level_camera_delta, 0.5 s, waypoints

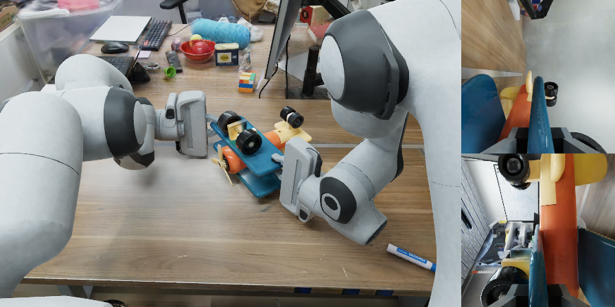R 111 627 711, -65 1 76, 1 100 0, 13. L -30 627 865, 100 0 -2, 0 -100 0, 15. Camera 736, 0 64 77, 100 0 0

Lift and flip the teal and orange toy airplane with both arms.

R494385470440500530487 L488427458440501529485
